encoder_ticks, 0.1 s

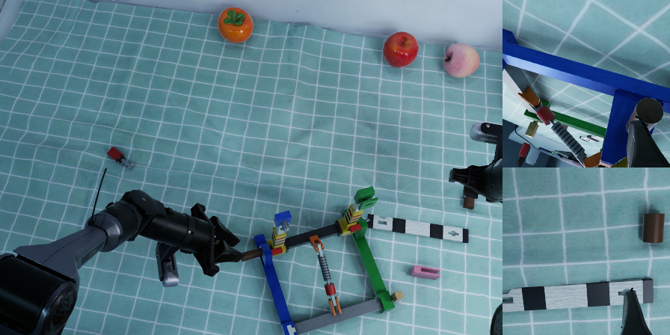R joints -8 107 -88 1 64 -6, 410 -345 139, 18 -3 -98, -7 -100 2, 35. L joints -13 98 -42 -70 47 -83, 257 77 71, 4 -72 -69, 87 37 -33, 28. Camera -5 3 1022, 41 6 -91, 15 -99 0
1959,3269,1043,2064,2776,1982,35,1895,3158,1567,1253,2579,1102,28

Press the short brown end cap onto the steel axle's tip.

1915,3363,1039,2085,2703,1934,36,1895,3158,1567,1253,2579,1102,28
